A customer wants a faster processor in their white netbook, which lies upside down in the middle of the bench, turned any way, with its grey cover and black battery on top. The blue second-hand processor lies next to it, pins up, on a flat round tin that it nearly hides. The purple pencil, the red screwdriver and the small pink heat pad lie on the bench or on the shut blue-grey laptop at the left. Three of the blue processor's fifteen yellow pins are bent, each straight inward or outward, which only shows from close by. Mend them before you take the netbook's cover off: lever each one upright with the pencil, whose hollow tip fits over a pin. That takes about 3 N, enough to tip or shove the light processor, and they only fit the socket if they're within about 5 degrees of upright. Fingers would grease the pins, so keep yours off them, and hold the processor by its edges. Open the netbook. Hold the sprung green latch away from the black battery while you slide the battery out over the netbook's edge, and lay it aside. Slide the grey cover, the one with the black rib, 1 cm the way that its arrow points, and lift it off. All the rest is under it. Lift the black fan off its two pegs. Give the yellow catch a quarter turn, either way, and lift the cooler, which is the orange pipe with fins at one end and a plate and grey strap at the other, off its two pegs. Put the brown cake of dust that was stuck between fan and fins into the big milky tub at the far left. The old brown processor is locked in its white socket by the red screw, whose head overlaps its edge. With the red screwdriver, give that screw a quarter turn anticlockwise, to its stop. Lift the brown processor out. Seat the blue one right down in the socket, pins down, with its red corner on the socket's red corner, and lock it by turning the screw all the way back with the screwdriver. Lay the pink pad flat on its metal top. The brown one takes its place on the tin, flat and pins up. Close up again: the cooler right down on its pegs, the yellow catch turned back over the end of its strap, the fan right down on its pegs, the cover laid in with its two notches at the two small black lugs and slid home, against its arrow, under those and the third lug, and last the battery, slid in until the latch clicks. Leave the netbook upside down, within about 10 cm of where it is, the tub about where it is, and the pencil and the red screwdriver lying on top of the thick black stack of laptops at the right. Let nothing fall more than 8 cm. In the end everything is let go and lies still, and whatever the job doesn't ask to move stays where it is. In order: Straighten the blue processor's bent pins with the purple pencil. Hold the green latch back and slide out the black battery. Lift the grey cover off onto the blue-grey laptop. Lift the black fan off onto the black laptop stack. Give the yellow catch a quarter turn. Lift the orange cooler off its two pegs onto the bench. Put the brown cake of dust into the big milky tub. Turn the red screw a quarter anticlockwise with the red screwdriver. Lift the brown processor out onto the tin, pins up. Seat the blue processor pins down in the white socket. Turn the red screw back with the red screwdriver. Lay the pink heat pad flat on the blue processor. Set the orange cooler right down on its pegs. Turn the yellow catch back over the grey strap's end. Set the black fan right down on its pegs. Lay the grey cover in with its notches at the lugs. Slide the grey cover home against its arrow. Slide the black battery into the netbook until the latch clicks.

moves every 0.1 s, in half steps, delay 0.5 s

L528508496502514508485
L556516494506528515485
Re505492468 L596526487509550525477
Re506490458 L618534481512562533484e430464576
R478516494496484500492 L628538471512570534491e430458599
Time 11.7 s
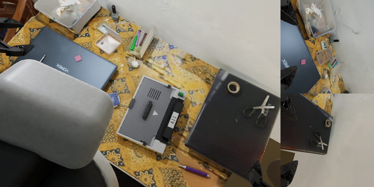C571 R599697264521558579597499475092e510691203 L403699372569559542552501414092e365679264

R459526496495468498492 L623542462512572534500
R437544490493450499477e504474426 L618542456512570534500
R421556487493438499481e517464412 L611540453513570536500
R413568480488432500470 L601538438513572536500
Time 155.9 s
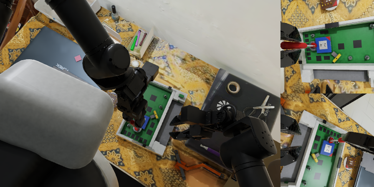C571 R526729293443582506511500599025e566649207 L494722295503598479587487453015e439605350

L502482499
L503492498
hold
hold
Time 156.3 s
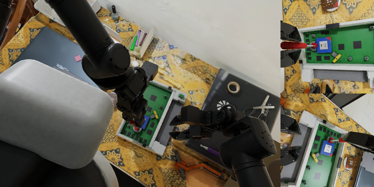C571 R526729293443582506511500599025e566649207 L494721295502598480587488453015e440603350

hold
hold
hold
hold
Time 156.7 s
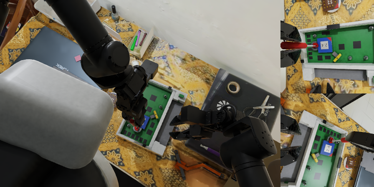C571 R526729293443582506511500599025e566649207 L494719295503598479587488453015e438601350

hold
L501474502500496500490
L504450502500492500490
L517458509502464503490
L524478514502436508490
L530486513500422509490
L534488511500416509490
L537490509500416509490
L542490509502414508490e535570496
L548490507501412506490e541588491
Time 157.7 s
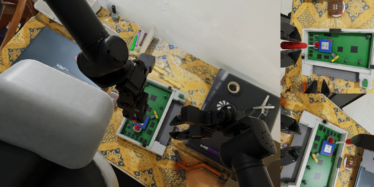C571 R526729293443582506511500599025e566649207 L497712298504598482599493486015e438600350

L550490499499412503490
L554492502502412503490
L552496503501406506490
R510500485500496488500 L555498508501396511490e543474466
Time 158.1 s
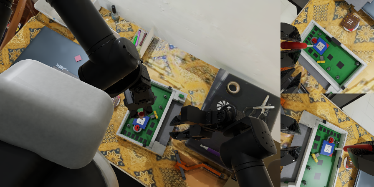C571 R526729293443582506511500599025e566649207 L502710302507599488591499541015e442606349

R520500470501492474500 L557500520506386515490e540468468
R530496451504484459500 L560500533509380520490e538480469
R539492439504476447500 L558504534507380524490e533504472
R541490431505474440500 L553508525501386527490
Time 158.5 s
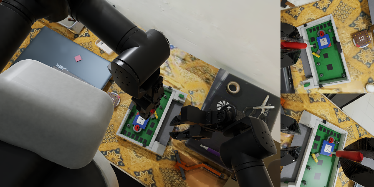C571 R526729293443582506511500599025e566648206 L510709301510599492556501583015e450618346

R539490427505474440500 L545512511495404524490
R537492424503474441500 L541510500489414522490e511566487
R537496419503474441500 L543508494482414522490e502598487
R528520424502480455500 L546508476470414517490
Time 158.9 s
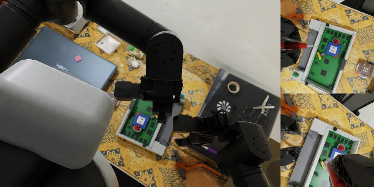C571 R535729281475597503498496600025e567642198 L523707302501600497476503597015e456618340

R521544428500486468500 L546506476467416514490
R511550455498494485500 L546506481466418512490
R494548478 L547508478461418508490
R499526498 L545514482457420501490e460570511
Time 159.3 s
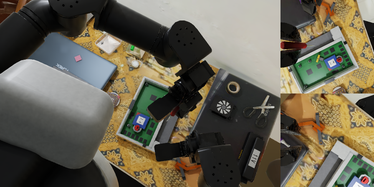C571 R546728268519598507478497598025e566638190 L532709302491598485421502562015e458626337

R498510497 L542518481457422497490e447584512
L543524474452424488490
L543526471452426481490
L538540474453428474490
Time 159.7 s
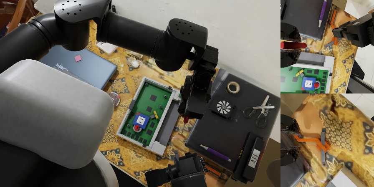C571 R549736260529595508474500597025e564638186 L542709298500591459401504511015e456638337

L537544472454432468490
L533552472455432466490
L532552471456434463490
L521558472463448471490
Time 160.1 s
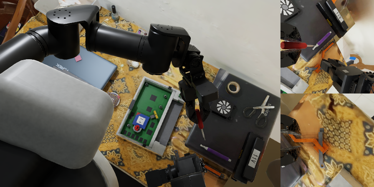C571 R549737260529596508474500597025e564639186 L554714294543569442415509447015e441658335

L515566478472460479490
L509554488485478490490
L499550489493494499490
L499524498498500501516
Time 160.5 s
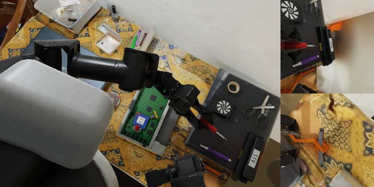C571 R549737260529596508474500597025e564639186 L563720291580539455449508415015e428677325

L498510497501500502516
L498502497500500500513
L498500497500500500505e500496509
L498504497e500496509
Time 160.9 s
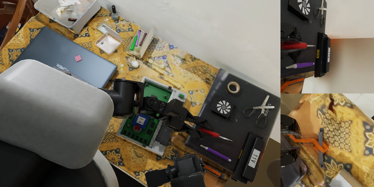C571 R549737260529596508474500597025e564639186 L565731289591526467465500406016e424686312

L498504497
L498502497
L498502497
L498502497
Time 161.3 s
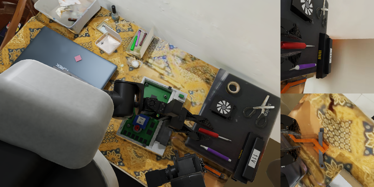C571 R549737260529595508474500597025e564639186 L565731289591526467466500406029e424686311

L498502497
L498504497
L498504497
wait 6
L497472502
L495446503
L458438528504506502500
L420448554509512508500
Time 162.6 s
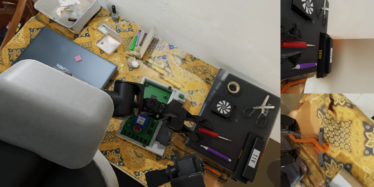C571 R549737260529596508474500597025e564639186 L565732289591526467466500406029e423686313

L393476579517514513500
L389484579520518514500
L384494579520518519500
L385494581520518519500e419454548
L385492577519518517505e421454535
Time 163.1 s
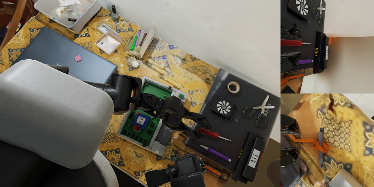C571 R549737260529596508474500597025e564639186 L556724293588532463461501408029e415683321

L384494579517516518505
L382498580520518519505
L386494583522518518500
L384496579519518517500e437446515
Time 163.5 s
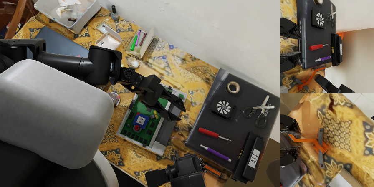C571 R549737260529596508474500597025e564639186 L532723308576548457448507415029e398674334

L383498578518518520500e439452507
L383500578518516520500
L385496577519516517500
L384496579519518517505
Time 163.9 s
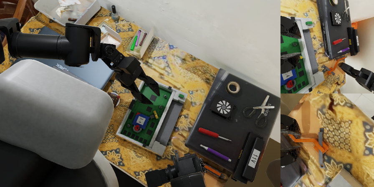C571 R549737260529596508474500597025e564639186 L505723325561565454434509425035e382661341

L382498583520518519505
L382500583520516519505
L381502579518516520500e465468490
L379502578519516521500e468474488
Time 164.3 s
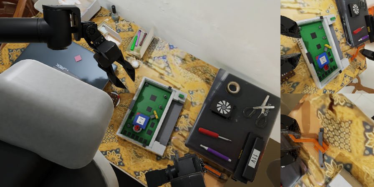C571 R549737260529596508474500597025e564639186 L484723337547576455425508435035e373652343

L383500578518516520500
L394512572513514515500
L404526566511510512500
L441538538507504508500
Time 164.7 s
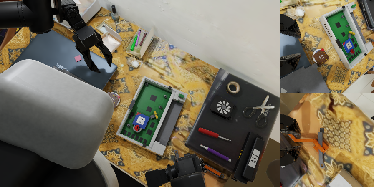C571 R549737260529596508474500597025e564639186 L459723353530587461415505448040e365642343

L475548512
L497532495
L500512496
hold
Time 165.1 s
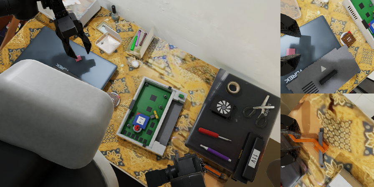C571 R549737260529596508474500597025e564639186 L438725367516593468409501458040e361638341

hold
L501514497
L500528496500498500500
L498534492
